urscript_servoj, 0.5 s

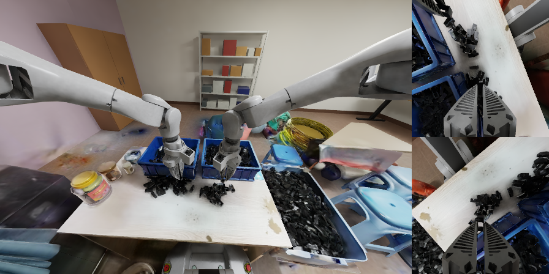R joints 66 -33 -129 -120 24 -23 56, 411 -83 129, -1 -1 -100, 65 76 -1, 18. L joints -67 46 130 -126 -28 39 -55, 416 155 130, -1 0 -100, -89 45 1, 13. Base. Camera 51 24 643, 81 -1 -59, 0 -100 1
servoj([1.1574, -0.5803, -2.2587, -2.0988, 0.4103, -0.4033, 0.9816]) # right
rq_move(217) # right
servoj([-1.1635, 0.8102, 2.2734, -2.1922, -0.4902, 0.6798, -0.9572]) # left
rq_move(228) # left
set_base([0.000, 0.000, 0.0000])

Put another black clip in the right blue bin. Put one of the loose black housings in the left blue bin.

servoj([1.2002, -0.5808, -2.2111, -1.9869, 0.4130, -0.2813, 1.0697]) # right
rq_move(255) # right
servoj([-1.2557, 0.8758, 2.3145, -2.0753, -0.3703, 0.3915, -1.1057]) # left
rq_move(255) # left
set_base([0.000, 0.000, -0.0006])
